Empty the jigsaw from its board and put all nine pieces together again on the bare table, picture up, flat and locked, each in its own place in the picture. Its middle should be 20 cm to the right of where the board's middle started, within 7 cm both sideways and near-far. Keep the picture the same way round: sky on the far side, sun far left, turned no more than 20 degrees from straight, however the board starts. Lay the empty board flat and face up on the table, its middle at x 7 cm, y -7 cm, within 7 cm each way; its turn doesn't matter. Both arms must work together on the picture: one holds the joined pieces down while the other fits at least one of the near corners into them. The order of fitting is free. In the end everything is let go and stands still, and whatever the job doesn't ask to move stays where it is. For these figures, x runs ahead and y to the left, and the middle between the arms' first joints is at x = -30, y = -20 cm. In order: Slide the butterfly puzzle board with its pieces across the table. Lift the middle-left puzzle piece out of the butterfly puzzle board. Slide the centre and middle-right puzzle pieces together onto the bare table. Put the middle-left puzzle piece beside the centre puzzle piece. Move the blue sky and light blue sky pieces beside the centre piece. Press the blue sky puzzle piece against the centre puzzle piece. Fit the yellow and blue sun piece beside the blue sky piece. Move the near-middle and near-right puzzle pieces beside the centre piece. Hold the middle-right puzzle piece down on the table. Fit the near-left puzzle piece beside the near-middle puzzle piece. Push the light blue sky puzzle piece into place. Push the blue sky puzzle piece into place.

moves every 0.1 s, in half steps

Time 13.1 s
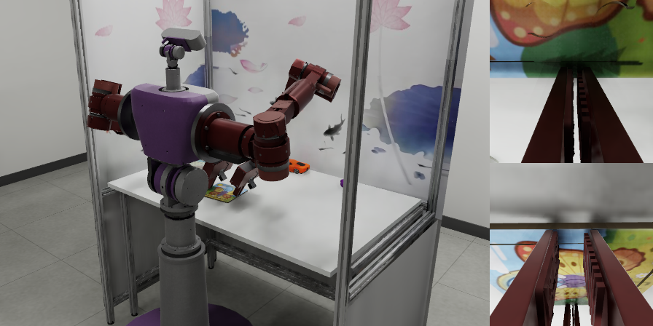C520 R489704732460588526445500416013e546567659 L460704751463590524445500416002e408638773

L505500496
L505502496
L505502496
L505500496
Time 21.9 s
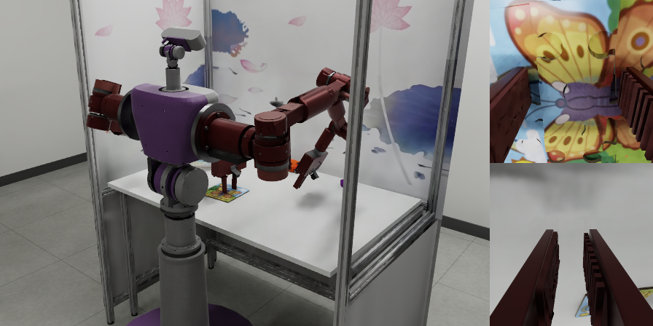C520 R550695730456589510452486413013e567573650 L482704740500600500432499426048e400639776

L498504501
hold
L502502499
L503502497
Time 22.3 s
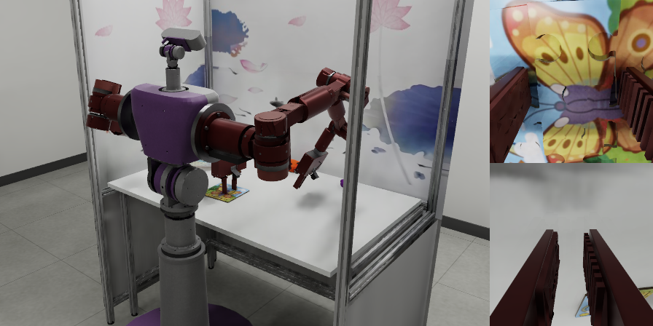C520 R550695730456589510452486413013e567573650 L482704739500600500432499426048e400640775

L500502497
L500502500
L498504501
hold
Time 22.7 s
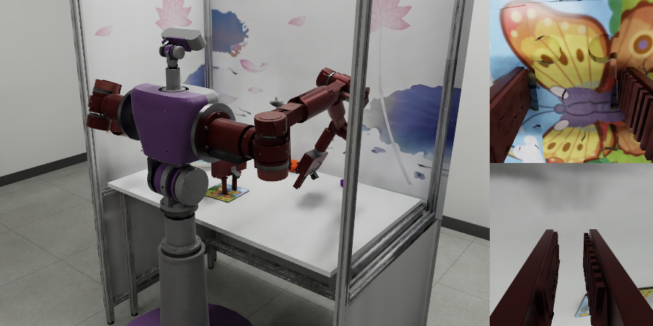C520 R550695730456589510452486413013e567573650 L482705739500600500432499426048e400640775

L500504500
L502504499
hold
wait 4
L500500500500500500486
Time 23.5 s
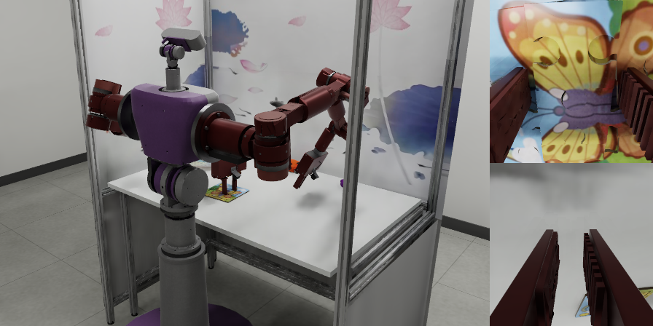C520 R550695730456589510452486413013e567573650 L482705739500600500432500427044e400640775

L500500500500500500486
L500500500500500500495
L500500500500500500495
L500500500500500500495
L500500500500500500505
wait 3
L503486500
